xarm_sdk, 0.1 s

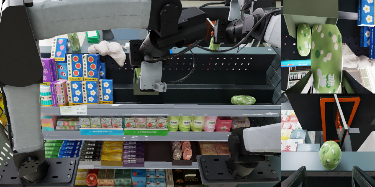R 348 -281 238, 82 -2 -57, -2 -100 0, 54. L 241 -19 214, 62 18 -76, -16 98 10, 34. Camera -232 2 566, 69 -2 -72, -2 -100 1
right.set_servo_cartesian([347.7, -280.6, 238.0, 179.7, -55.4, -1.1])
right.set_gripper_position(464)
left.set_servo_cartesian([241.2, -18.5, 214.0, 172.8, 39.8, -175.4])
left.set_gripper_position(296)

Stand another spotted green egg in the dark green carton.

right.set_servo_cartesian([354.6, -281.9, 235.4, 179.7, -55.4, -1.1])
right.set_gripper_position(473)
left.set_servo_cartesian([259.3, -28.7, 209.7, 173.2, 42.7, -173.6])
left.set_gripper_position(253)
